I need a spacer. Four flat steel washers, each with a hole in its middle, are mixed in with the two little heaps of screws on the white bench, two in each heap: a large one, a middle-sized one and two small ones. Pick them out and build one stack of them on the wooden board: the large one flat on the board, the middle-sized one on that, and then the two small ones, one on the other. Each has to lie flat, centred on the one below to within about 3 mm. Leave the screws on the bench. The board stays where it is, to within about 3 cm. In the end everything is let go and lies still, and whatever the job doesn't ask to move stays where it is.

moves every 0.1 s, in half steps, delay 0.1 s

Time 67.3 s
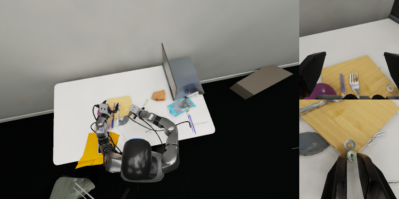C571 R465757315438571534546498589013e525706275 L435724324522532592597495478082e430729246

R488504505
R487508510
R487510512
R491512513
R497512510
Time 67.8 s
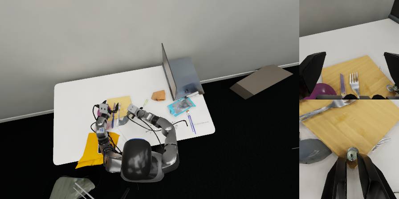C571 R461758316437570533545499589013e521706275 L435724324522532592597495478082e430729246

R498512509
R500512506
R500512503
R505508504
R503508503
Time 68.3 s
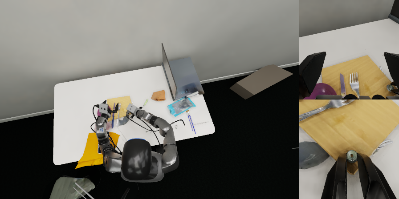C571 R461760317437570534546498589013e518707275 L435724324522532592597495478082e430729246

R503508500
R503506500
R504504498
R504506498
R504506498
R504506498
R504506498
R504506498
R504506498
R504506498
R503504500
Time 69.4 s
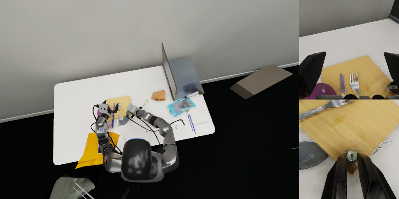C571 R461760317437570534546498589013e518707275 L435724324522532592597495478082e430729246

R503504500
R503504500
hold
hold
R501502498499500502515
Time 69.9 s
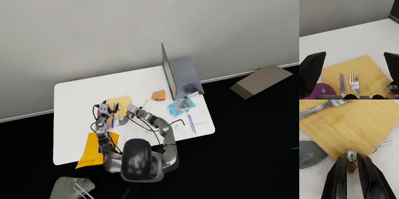C571 R461760317438571534546498589013e518707275 L435724324522532592597495478082e430729246

R500502497499500502515
R500500500500500500510
hold
hold
hold
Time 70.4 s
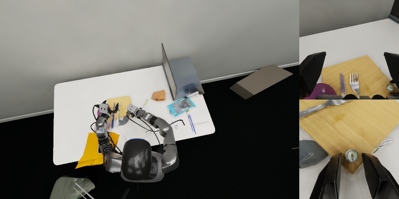C571 R461761317437570533546498589027e520707275 L435724324522532592597495478082e430729246

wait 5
R505490497
R508480494
R528470474497504500500
R543466456496508499500
R566472430493512499489
R574480411491514498489
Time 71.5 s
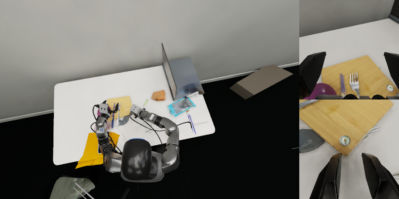C571 R470757314442572537550496587025e529706274 L435724324522532592597495478082e430729246

R582482404491518498494
R582482404491520498500
R585488407491522498500
R585492410493522496500
R575500419494518500500
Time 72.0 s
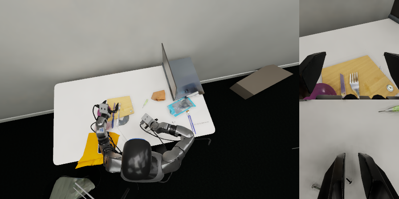C571 R495756293455579542565497576018e551705262 L435724324522532592597495478082e430729246

R566506430496514502500
R551514446499510502500
R539516457
R526516467
R519514474
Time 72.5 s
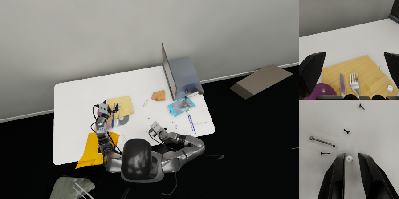C571 R508759282460580544571497570018e561702251 L435724324522532592597495478082e430729246

R506508484
R503504487
R501504490
R502504489
R502504489
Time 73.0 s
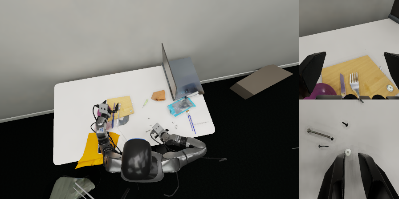C571 R509760281459579545571497571018e562701248 L435724324522532592597495478082e430729246

R500504487
R500504487
R502504489
R500504487
R502504489
R502504489
R502504489
R502504489
R502504489
R502504489
R502504489
R502504489
R502504489
R502504489
R499502492
R500502494
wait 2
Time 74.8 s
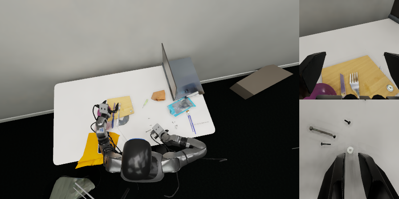C571 R509760280459580544571498571018e562702248 L435724324522532592597495478082e430729246

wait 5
R499502502
R497504503
R495510506
R495514509
R497516510
R499514510
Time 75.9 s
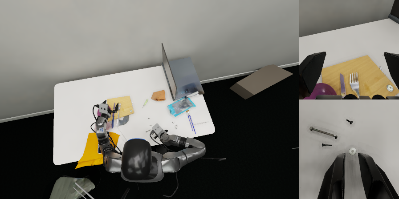C571 R507762280458580544571499570018e562703248 L435724324522532592597495478082e430729246

R498512509
R498510509
R498508509
R499506507
R498504506
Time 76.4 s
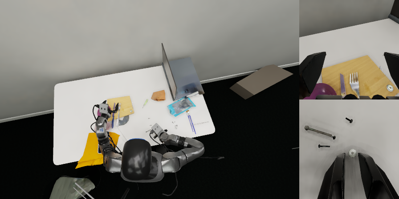C571 R507764281459580543571498570018e561705249 L435724324522532592597495478082e430729246

R498502506
R499502504
R499500504
R500500506
hold
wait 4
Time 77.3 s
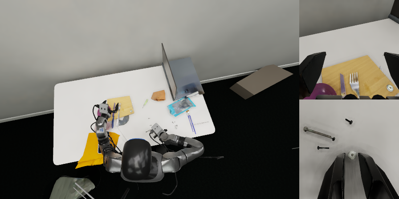C571 R507765282459580544571498570018e560705249 L435724324522532592597495478082e430729246

hold
hold
hold
R500500500498500499491
R501500498498500499491
R500500500500502500495
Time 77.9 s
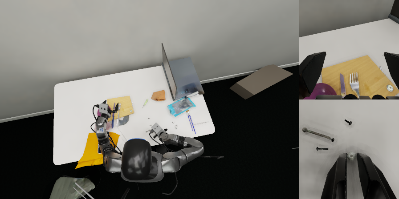C571 R507765282459580544571498571011e560705249 L435724324522532592597495478082e430729246

hold
hold
hold
hold
hold
hold
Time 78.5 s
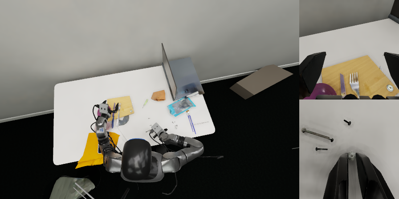C571 R507765282459580544571497570011e560705249 L435724324522532592597495478082e430729246

hold
R497490500
R495480503
R477464515500494503500
R463454531503492503500
R439454550505484504500
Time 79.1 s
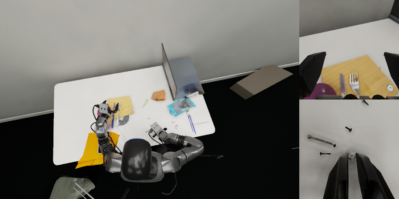C571 R504760285457579544570498571011e558705253 L435724324522532592597495478082e430729246

R424460558503480505500
R417476571506478505500
R416490576506478505500
R415498580508478507500
R420502584509478505500
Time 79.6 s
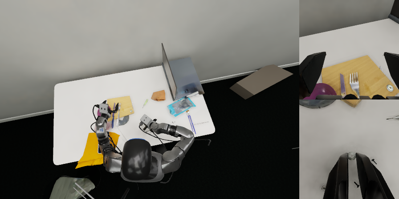C571 R482754298444574537556500583011e545706266 L435724324522532592597495478082e430729246

R431506580507482504500
R438504576507486504500
R452504565507492501500
R460502558507496501500
R474500546507500501500
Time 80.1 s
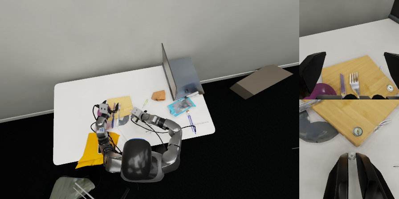C571 R468757310437571531546501589011e531707274 L435724324522532592597495478082e430729246

R483496538506502500500
R492492525506500500500
R496488517
R497488513
R497488513
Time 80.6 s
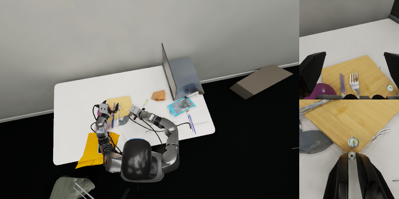C571 R466758313437571532546501589011e526707274 L435724324522532592597495478082e430729246

R500488513
R497486510
R495486509
R497486510
R497486510
R497486510
R497486510
R497486510
R497486510
R497486510
R497486510
R498490509
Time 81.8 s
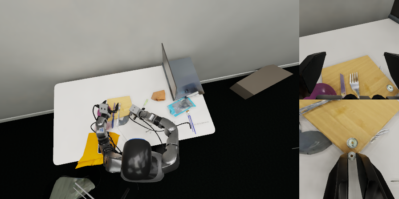C571 R465757314437571533546500589011e526706275 L435724324522532592597495478082e430729246

R498494506
R499496504
R499496504
R499496504
R500496503
R500496503
R500498503
R497498503
R497498503
R496498505
R493500505
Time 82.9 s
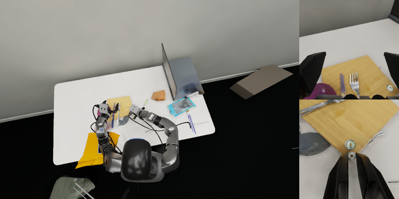C571 R465757315437571533546499589011e525706275 L435724324522532592597495478082e430729246

R488502508
R482504511
R484506513
R487508512
R492510512
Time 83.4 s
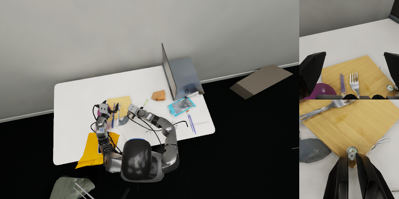C571 R462758316437570533546499589011e521706275 L435724324522532592597495478082e430729246

R491510508
R496510507
R499508504
R500506503
R499504502
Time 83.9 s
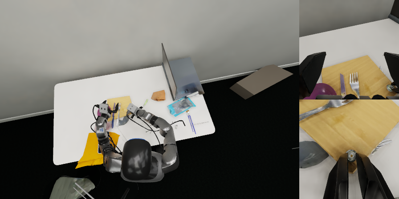C571 R461759317437570534546499589011e519707275 L435724324522532592597495478082e430729246

R498504499
hold
hold
hold
R498502499501500498514
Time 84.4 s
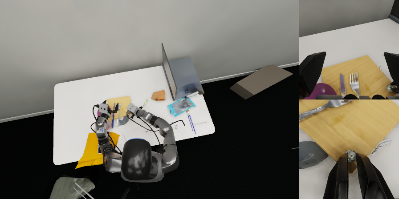C571 R461760317437570533546499589011e518707274 L435724324522532592597495478082e430729246

R500502500501500498514
R500502500500500500509
hold
hold
hold
